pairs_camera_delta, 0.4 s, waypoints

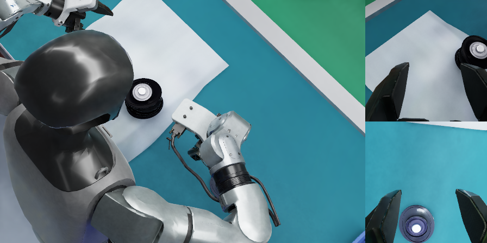R 38 42 1198, -27 15 95, 59 -75 29, 54. L -152 -191 1217, 79 26 55, -6 93 -36, 54. Camera 1230, 0 -35 -94

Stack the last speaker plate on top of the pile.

R: position x=+65 y=+77 z=+8 rotation rx=+1.0 ry=+0.2 rz=+2.3 grip=+1 | L: position x=+0 y=+0 z=+0 grip=+1
